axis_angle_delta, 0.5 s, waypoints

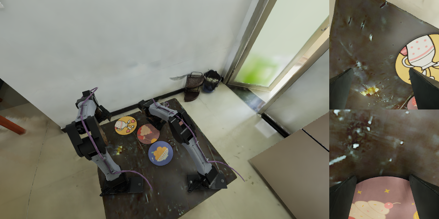R 373 50 17, 26 -29 -92, -74 -67 0, 81. L 340 394 102, 18 23 -96, 77 -64 0, 86. Camera -117 13 827, 62 -3 -79, -4 -100 1

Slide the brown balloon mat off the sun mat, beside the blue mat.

right position: -3.0 4.4 -0.3; rotation: 0.09 0.20 0.98 5.6; gripper: 8.3
left position: 0.1 -0.2 0.0; rotation: -0.10 0.19 -0.98 0.5; gripper: 8.6
